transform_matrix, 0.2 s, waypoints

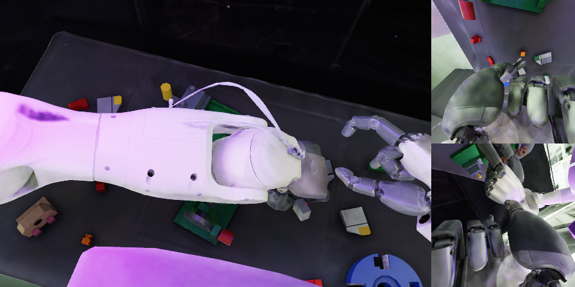R 425 -138 298, 14 85 -51, -96 -1 -27, 46, tips -49 -65 202, -45 -120 202, -21 -75 99, -2 -79 92, 15 -87 82. L 380 -99 151, -3 3 -100, 62 -79 -5, 6, tips -39 90 191, -40 103 192, -20 75 102, 0 77 96, 19 83 84. Camera 187 3 796, 38 9 -92, 24 -97 0
right matrix: 0.237 -0.962 0.140 0.425 -0.529 -0.007 0.848 -0.138 -0.815 -0.275 -0.510 0.298; gripper: 0.046; thumb: -0.049 -0.065 0.202; index: -0.045 -0.120 0.202; middle: -0.021 -0.075 0.099; ring: -0.002 -0.079 0.092; little: 0.015 -0.087 0.082
left matrix: 0.787 0.616 -0.032 0.380 0.616 -0.787 0.034 -0.099 -0.004 -0.046 -0.999 0.151; gripper: 0.006; thumb: -0.039 0.090 0.191; index: -0.040 0.103 0.192; middle: -0.020 0.075 0.102; ring: 0.000 0.077 0.096; little: 0.019 0.083 0.084

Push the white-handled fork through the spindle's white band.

right matrix: 0.265 -0.953 0.146 0.425 -0.547 -0.023 0.837 -0.138 -0.794 -0.302 -0.528 0.303; gripper: 0.048; thumb: -0.049 -0.066 0.202; index: -0.045 -0.119 0.202
left matrix: 0.765 0.642 -0.051 0.385 0.644 -0.765 0.023 -0.097 -0.024 -0.050 -0.998 0.160; gripper: 0.000; ring: 0.000 0.077 0.095
